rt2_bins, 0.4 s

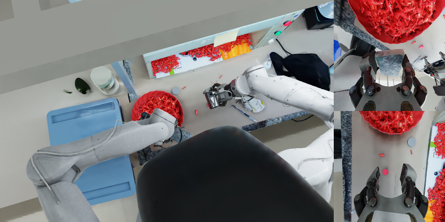R 327 -249 99, 13 61 -78, 99 -6 11, 59. L 256 -31 147, -4 -17 -98, 62 -78 11, 67. Camera 192 16 1040, 17 -7 -98, -39 -92 0

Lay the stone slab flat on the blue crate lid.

0 169 162 118 110 140 117 133 141 192 138 131 124 85 199
